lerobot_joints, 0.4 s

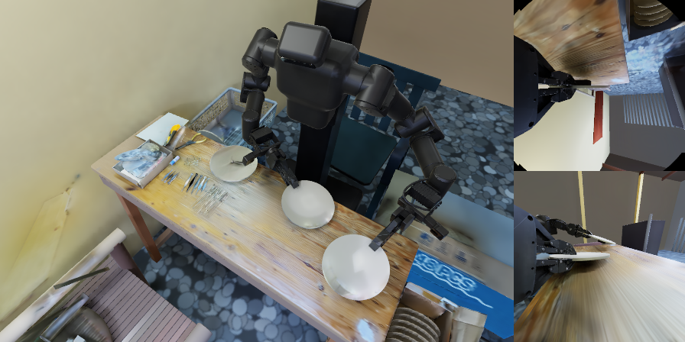R joints 31 -20 18 -130 -95 40 -17, 222 85 362, 36 88 -31, -11 -29 -95, 11. L joints 39 23 49 -108 133 53 16, 329 438 411, 90 -28 -33, 31 -10 95, 7. Camera 950 409 1343, -54 -37 -75, -56 83 0
{"right_j1.pos": 30.6, "right_j2.pos": -20.2, "right_j3.pos": 18.2, "right_j4.pos": -129.9, "right_j5.pos": -95.1, "right_j6.pos": 40.4, "right_j7.pos": -17.3, "right_grip.pos": 10, "left_j1.pos": 39.2, "left_j2.pos": 22.9, "left_j3.pos": 49.3, "left_j4.pos": -107.8, "left_j5.pos": 132.9, "left_j6.pos": 52.5, "left_j7.pos": 16.4, "left_grip.pos": 7}

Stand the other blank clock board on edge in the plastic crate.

{"right_j1.pos": 31.1, "right_j2.pos": -22.3, "right_j3.pos": 18.4, "right_j4.pos": -135.6, "right_j5.pos": -99.9, "right_j6.pos": 38.2, "right_j7.pos": -23.8, "right_grip.pos": 0, "left_j1.pos": 39.2, "left_j2.pos": 22.9, "left_j3.pos": 49.3, "left_j4.pos": -107.8, "left_j5.pos": 132.9, "left_j6.pos": 52.5, "left_j7.pos": 16.4, "left_grip.pos": 0}
